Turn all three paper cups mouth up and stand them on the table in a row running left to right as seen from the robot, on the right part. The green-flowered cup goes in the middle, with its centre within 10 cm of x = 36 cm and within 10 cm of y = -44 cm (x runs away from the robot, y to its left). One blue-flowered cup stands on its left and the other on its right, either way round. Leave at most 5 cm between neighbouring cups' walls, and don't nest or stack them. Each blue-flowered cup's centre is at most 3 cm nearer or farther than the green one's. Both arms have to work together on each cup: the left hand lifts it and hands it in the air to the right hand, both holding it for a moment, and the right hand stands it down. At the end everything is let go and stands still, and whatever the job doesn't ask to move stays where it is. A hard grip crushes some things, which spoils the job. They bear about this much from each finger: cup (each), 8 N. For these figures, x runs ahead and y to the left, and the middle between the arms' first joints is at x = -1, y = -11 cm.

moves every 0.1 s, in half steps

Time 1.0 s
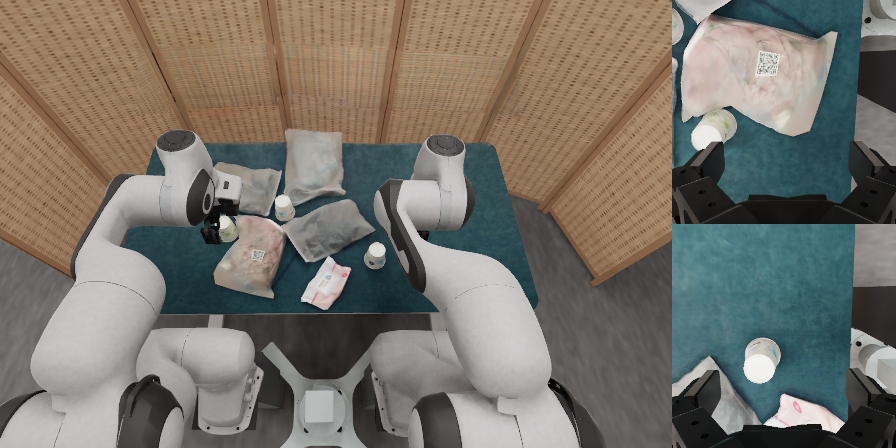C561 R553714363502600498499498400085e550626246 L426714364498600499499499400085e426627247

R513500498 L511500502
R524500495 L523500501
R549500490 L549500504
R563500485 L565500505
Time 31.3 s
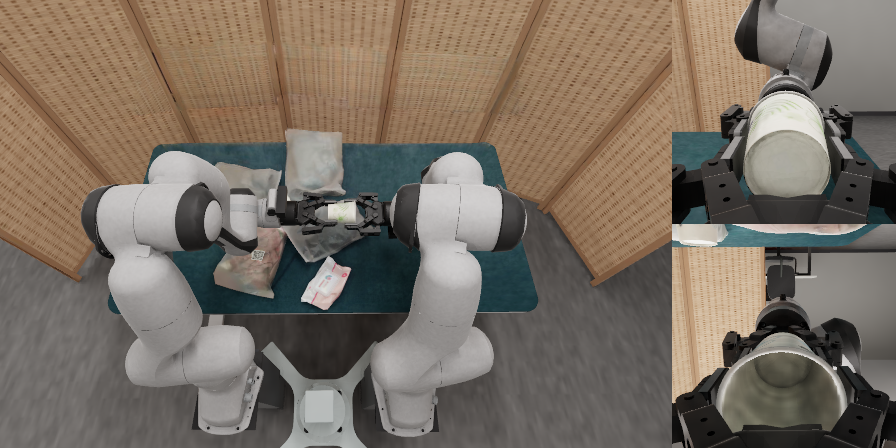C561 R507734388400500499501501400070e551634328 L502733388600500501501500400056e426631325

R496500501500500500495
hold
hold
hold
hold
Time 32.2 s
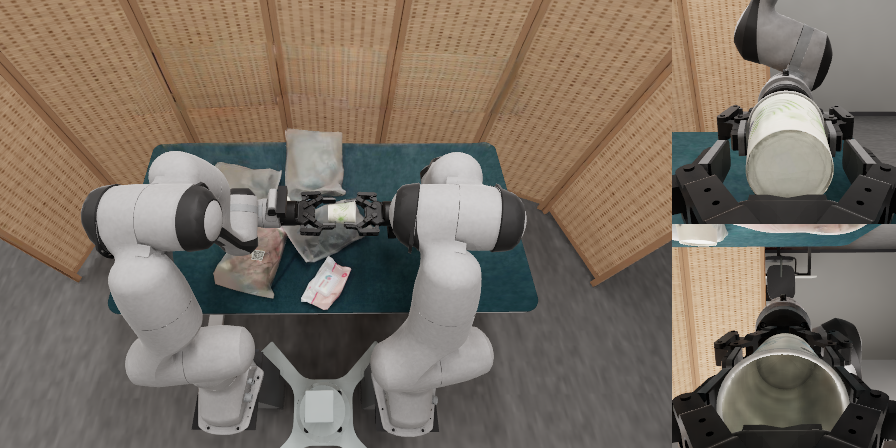C561 R507735388400500499501501400067e551634328 L502733388600500501501500400081e426631325

L500500500500500500508
hold
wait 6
R508500501 L494500499
R517500500499500498500 L490500500500500503500
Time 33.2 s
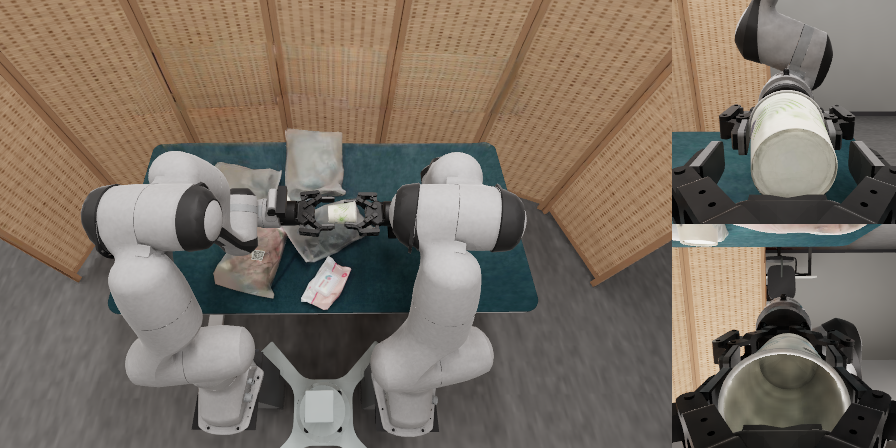C561 R508735388400500499501501400067e551633327 L502733388600500501501500400085e426631324

R543500499498500484500 L474502498500500517500
R563502499499500471500 L463502497499502530500
R573494500501500463500 L456496500499502537500
R567496492499500464500 L457498498498502538500
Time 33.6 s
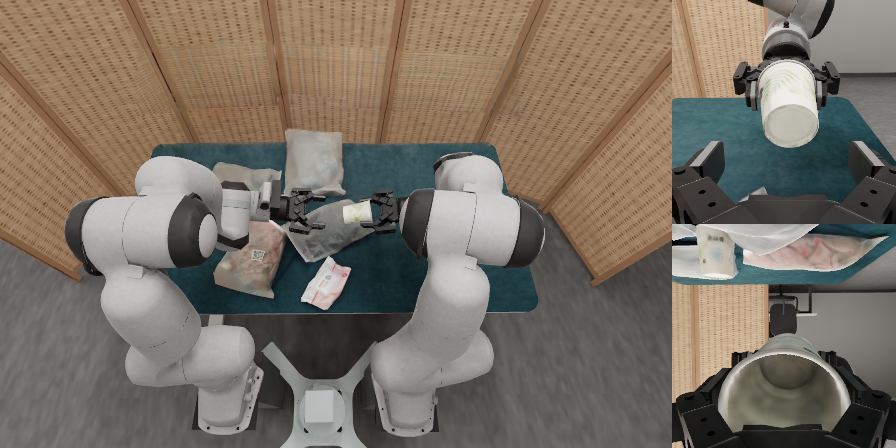C561 R521735388402521500500500400067e554629319 L494734388598521501501500400085e427626315

R566506486498498462500 L458510510499500540500
R566504483499498464500 L459512519499500540500
R568502482501500463500 L462524529499500540500
R569502480501500463500 L463530534499500540500
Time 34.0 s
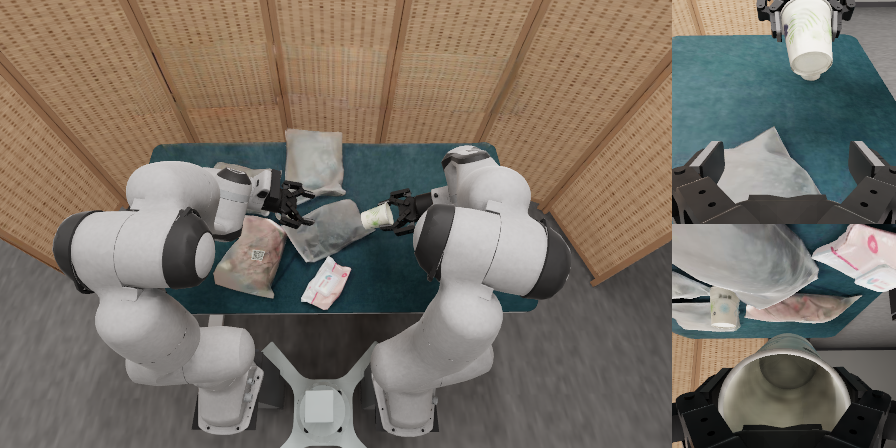C561 R535736385411546500501500400067e557623306 L486737393587549501501500400085e428623307

R568502479499500464500 L464534535499500540500
R568502482499500464500 L463534534499502540500
R568506482501500463500 L462534537497502541500
R569508480501500463500 L459534536497500541500
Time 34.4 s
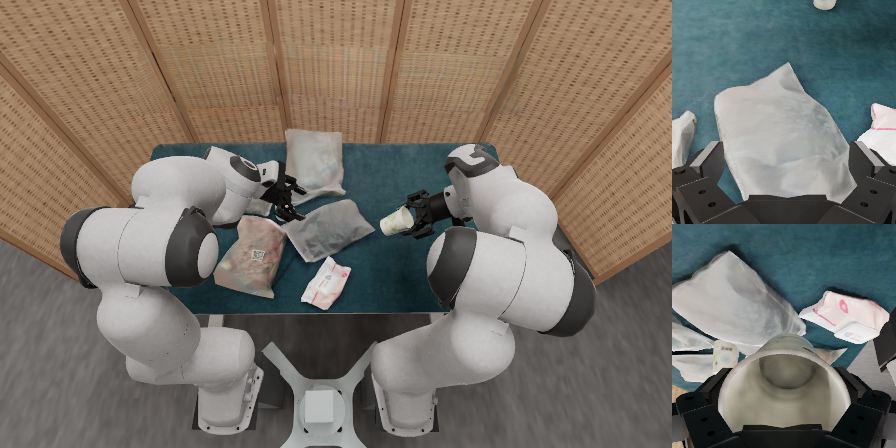C561 R550737381427568500501501400067e560620294 L477744401569572501501500400085e429624309

R568516482499500464500 L460532538499500540500
R569522483499500464500 L461532535499500540500
R562532483500500461500 L461532535499500540500
R558536481501500460500 L460532538499500540500
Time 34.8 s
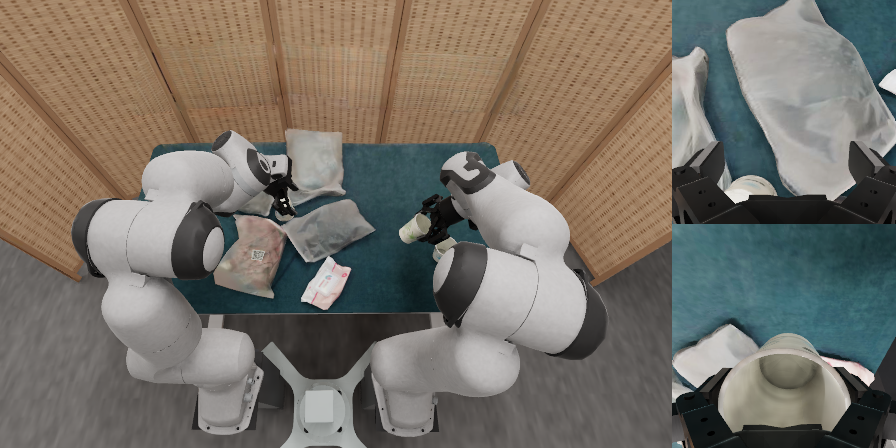C561 R564742378447585499501500400067e561620288 L469751408545589501501500400085e431625313

R542546483501500460500 L458532537499500540500
R532554487500502458500 L458532537498500543500
R518562495500502458500 L458530537498498543500
R509564499500500458500 L460528538500498542500
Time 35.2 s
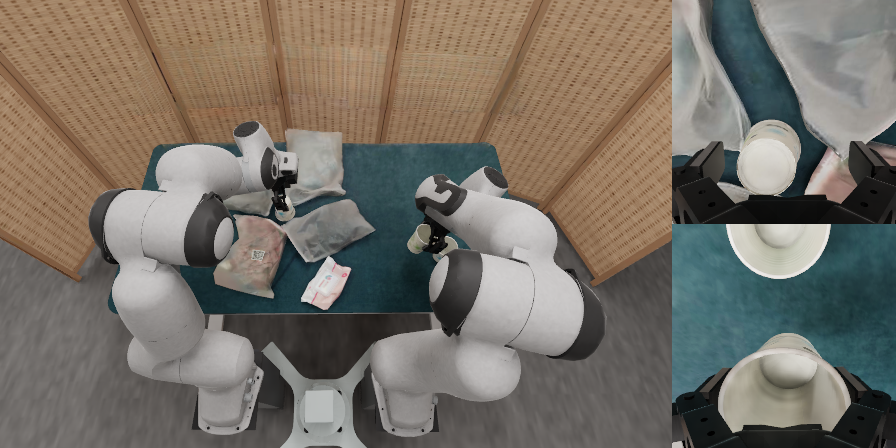C561 R569754375474597499501499400067e559620287 L461757415517599500501500400085e433628320

R507566503500500458500 L468524530500500534500
R506560505502500462500 L476518522500500527500
R505538504503500476500 L488506511500500517500
R506530501501502487500 L493500505500500507500
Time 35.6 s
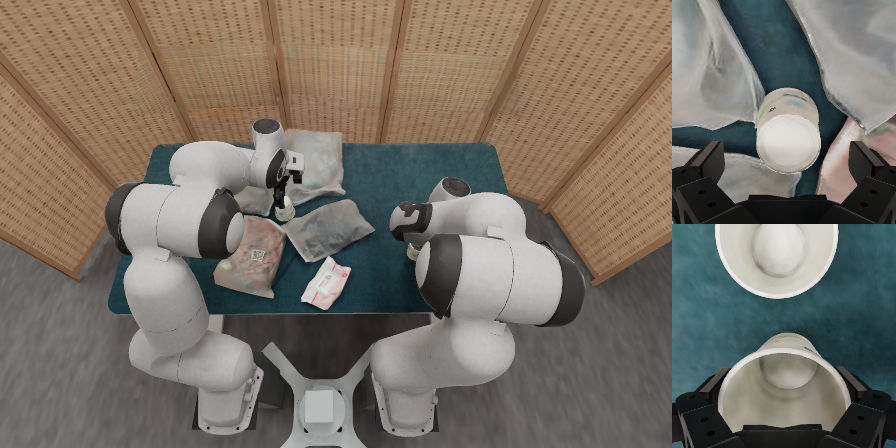C561 R569765375495600499501499400067e556620296 L457760419500600500500500400085e436631324

R508526504501502492500
R503532505501500492500 L496500501
R501528504501500494500
R502510506
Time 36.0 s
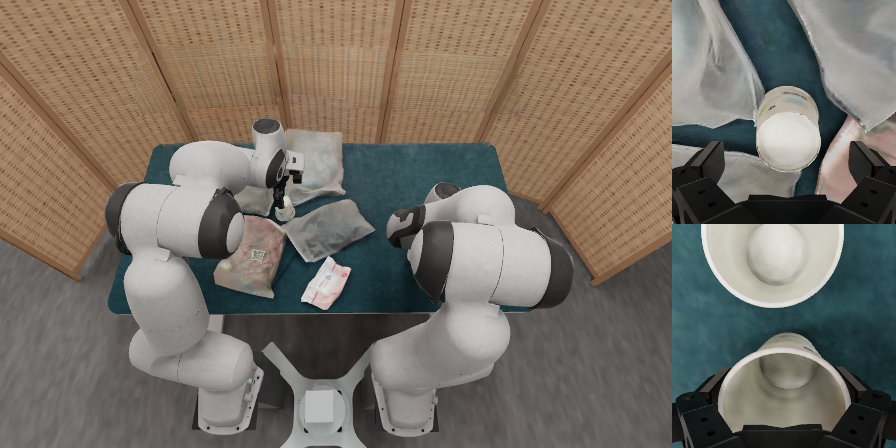C561 R570771375499600499500499400067e555622302 L457760419500600500501500400085e436631324

R502506506
R501510504
R501516504
R499516506
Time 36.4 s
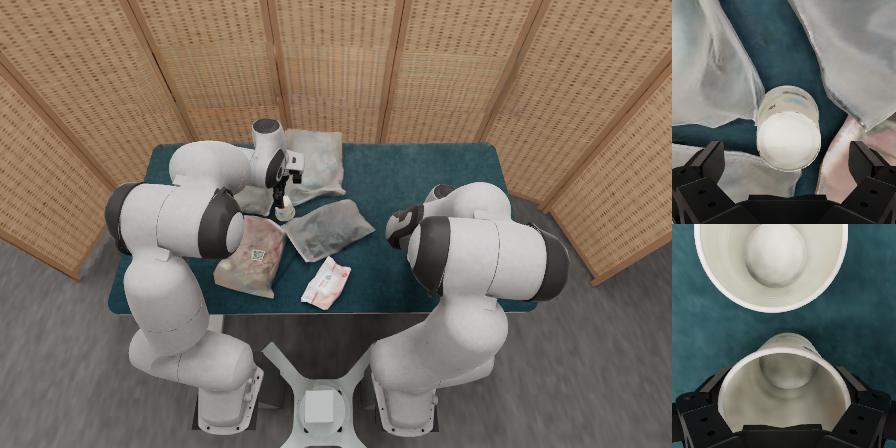C561 R570773375500600499500499400067e555622304 L457760419500600500500500400085e436631324

R499512506
R499508506
R500506507
R500504507
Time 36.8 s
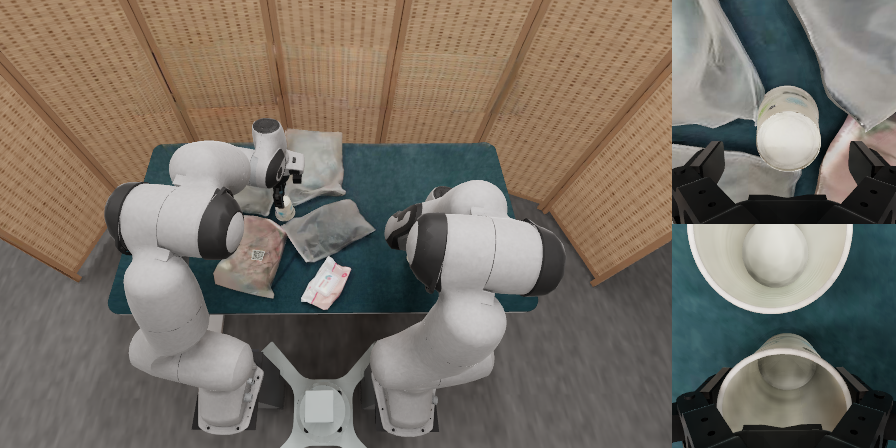C561 R570775375499600499500499400067e554623306 L457760419500600500501500400085e435631324

R500502507
R499502506
R499502506
hold
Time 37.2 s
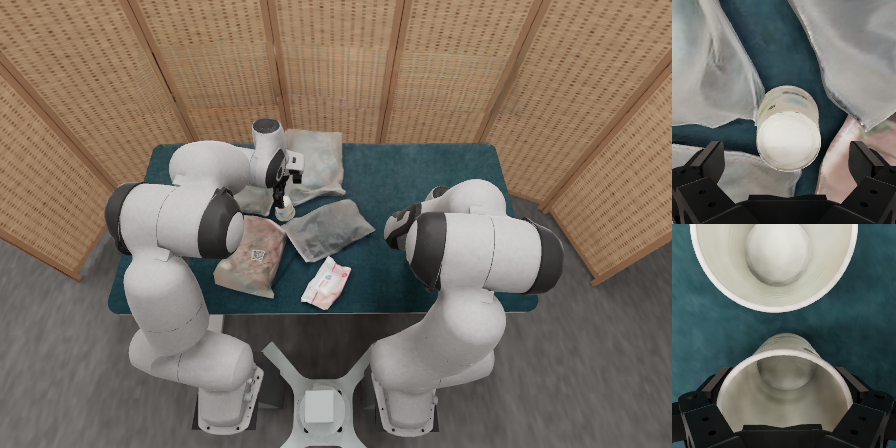C561 R570775375500600499500499400067e554623307 L457760419500600500500500400085e435631324

hold
hold
hold
hold
R500500500500500500518 L500506500
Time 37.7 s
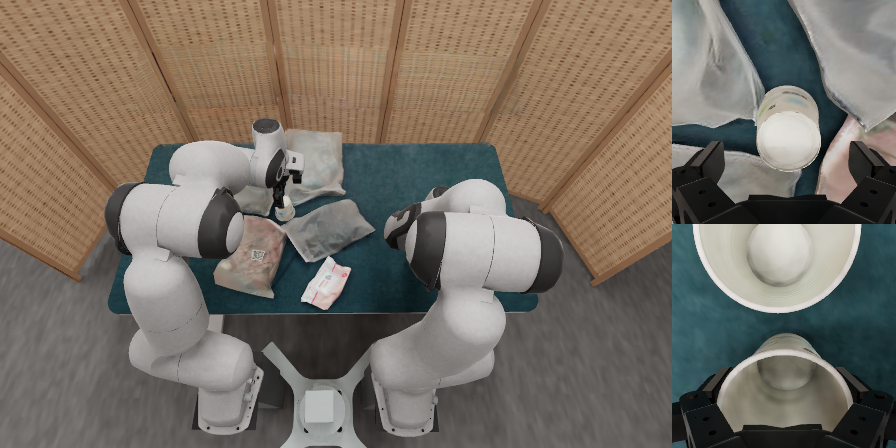C561 R570775376500600500500500400069e554623307 L457760419500600500500500400085e435631324

R500500500500500500518 L499512498
R500500500500500500515 L499512498
R500498500500500500506 L500512500
L500512500
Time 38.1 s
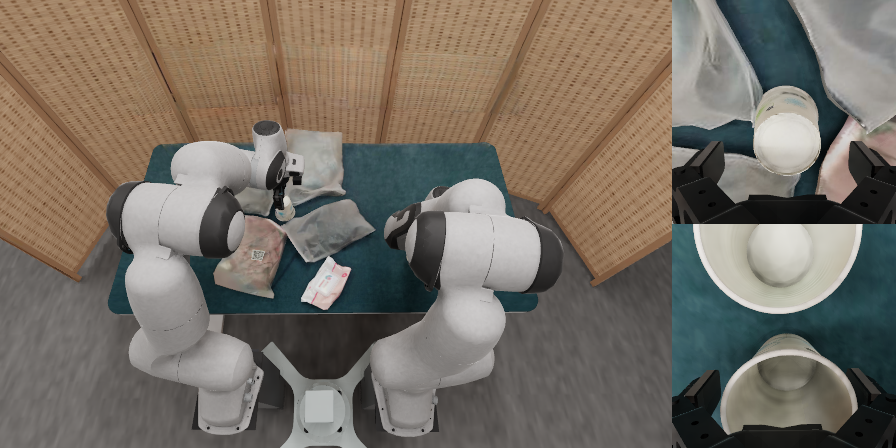C561 R570775376500600500500500400085e554623307 L456762419500600500500500400085e436632325

L500512500
R500494500 L500514500500500500485
R500492500 L500512500500500500485
R502492499 L500510500502500499489
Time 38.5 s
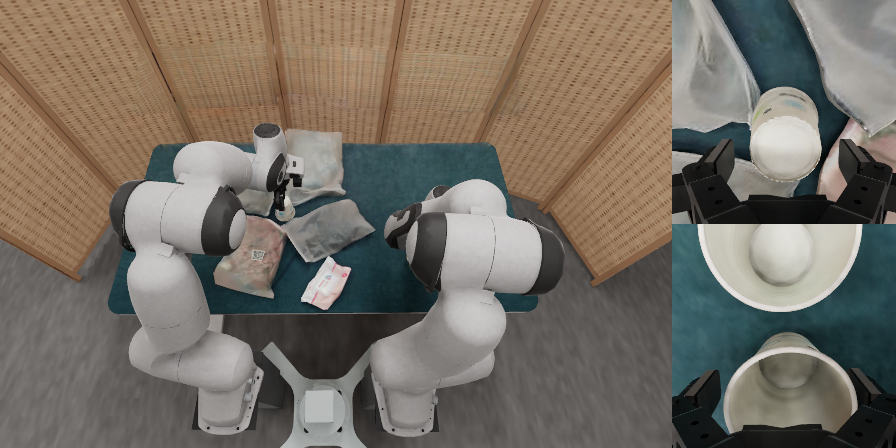C561 R570774376499600500500500400085e554623306 L456765419500600499501499400071e436633326

R500490497 L500510500
R500488497 L499512498
R500486497 L500512500
R500486497 L501512502500500500486
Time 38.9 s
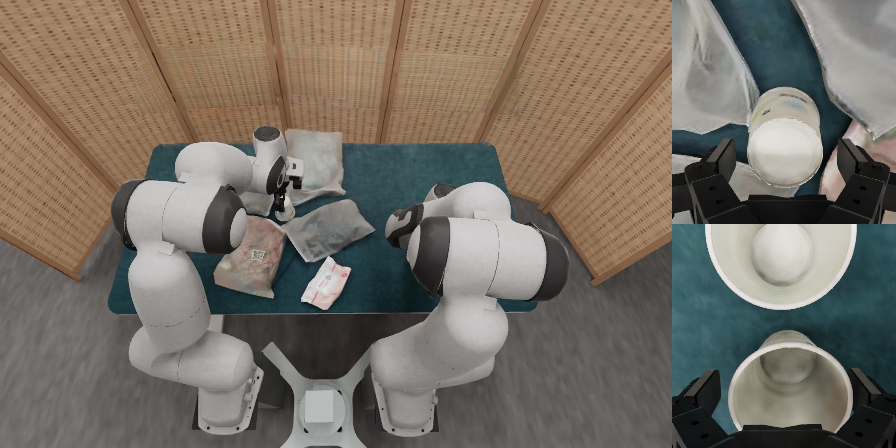C561 R570772376499600500500500400085e555622304 L456767418500600500501500400068e436633327

R500486497 L501512502500500500486
R500486497 L501510502500500500490
R502488496 L501510502
R502488496 L501510502
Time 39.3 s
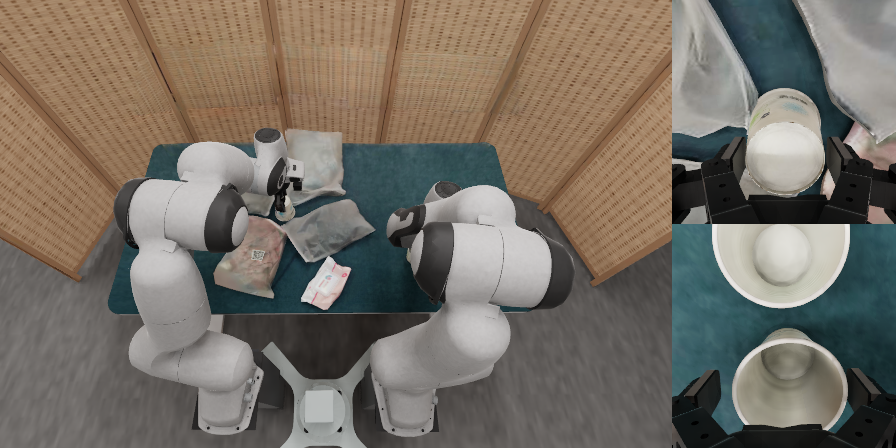C561 R570769376499600500500500400085e555621301 L456769418500600499500499400056e436634328

R500488497 L501508502
R500486497 L501510502
R500486497 L501510502
R500486497 L501512502
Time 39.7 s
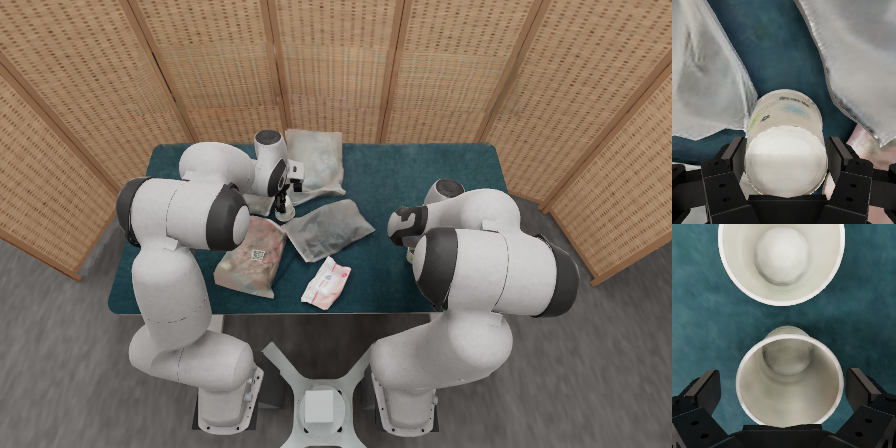C561 R570767376499600500500500400085e556621298 L456771418500600499500499400056e436635329

R500486497 L501512502
R502486496 L501512502
R502488496 L501510502
R500488497 L501510502
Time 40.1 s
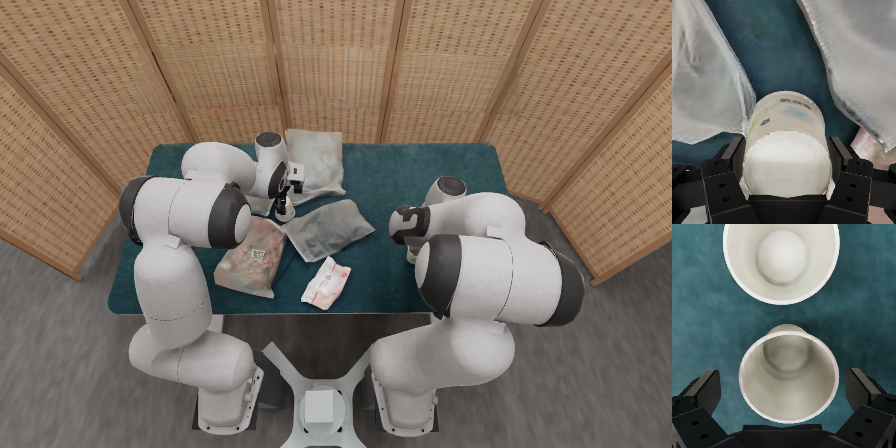C561 R570764376499600500500500400085e556620295 L456773418500600499500499400056e437636330

R500488497 L501510502
R500488497 L500510500
R502486499 L500514500
R502486499 L500518500
